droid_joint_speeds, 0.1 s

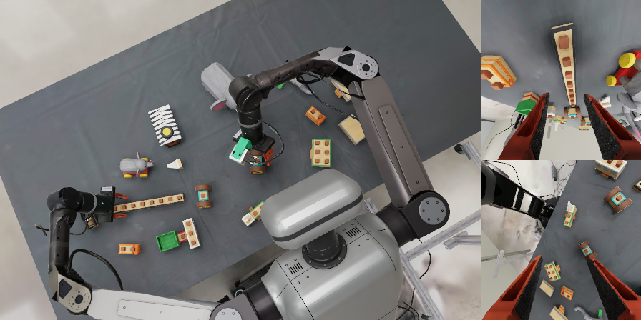R joints 48 168 -82 37 -87 -31, 321 -14 270, -52 11 -85, 78 46 -42, 65. L joints -27 124 -106 -19 79 -73, 423 422 85, -19 -36 -91, 86 -51 2, 50. Camera 151 139 1281, 18 -10 -98, -49 -87 0

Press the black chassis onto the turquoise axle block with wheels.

[0.00, 0.00, 0.00, 0.00, 0.00, 0.00, 0.33, 0.05, 0.06, -0.28, -0.18, 0.02, 0.02, 0.48]
